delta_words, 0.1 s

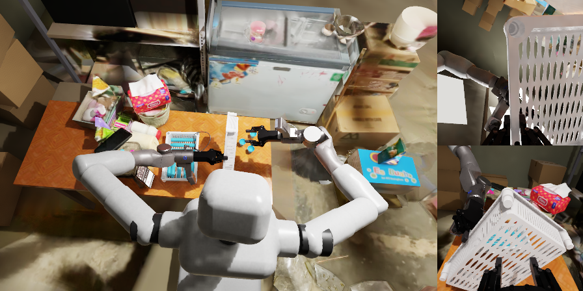R 142 988 560, -96 26 14, 11 -13 99, 40. L 43 1030 481, 100 8 3, -7 50 86, 12. Camera 1257, 1 89 46, 100 -1 0

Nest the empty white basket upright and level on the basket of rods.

R right 64 down 61 away 17 tipnear 7 cw 7 tipright 15 open 1 L right 0 close 12
